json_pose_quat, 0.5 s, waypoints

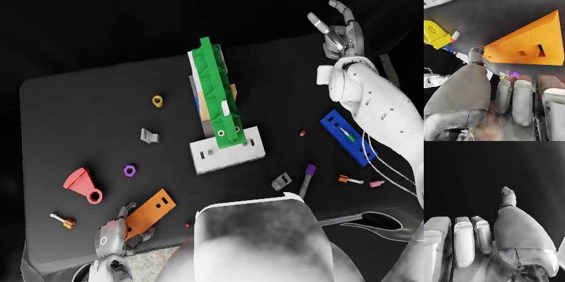R 676 -292 292, 77 63 -8, -54 71 44, 94, tips -58 -45 197, -57 -157 196, -22 -78 94, -2 -80 88, 17 -86 79. L 228 259 26, 28 -42 -87, 84 54 1, 79, tips -62 52 192, -64 147 193, -27 82 91, -7 83 86, 12 89 76. Camera 188 52 1101, 23 -3 -97, -13 -99 0
{"right": {"position": [0.676, -0.292, 0.292], "rotation": [0.570, -0.086, 0.729, 0.368], "gripper": 0.094, "thumb": [-0.058, -0.045, 0.197], "index": [-0.057, -0.157, 0.196], "middle": [-0.022, -0.078, 0.094], "ring": [-0.002, -0.080, 0.088], "little": [0.017, -0.086, 0.079]}, "left": {"position": [0.228, 0.259, 0.026], "rotation": [0.230, 0.466, 0.846, -0.121], "gripper": 0.079, "thumb": [-0.062, 0.052, 0.192], "index": [-0.064, 0.147, 0.193], "middle": [-0.027, 0.082, 0.091], "ring": [-0.007, 0.083, 0.086], "little": [0.012, 0.089, 0.076]}}

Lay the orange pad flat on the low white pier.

{"right": {"rotation": [0.570, -0.086, 0.730, 0.369]}, "left": {"position": [0.231, 0.259, 0.012], "gripper": 0.081, "thumb": [-0.061, 0.053, 0.192]}}
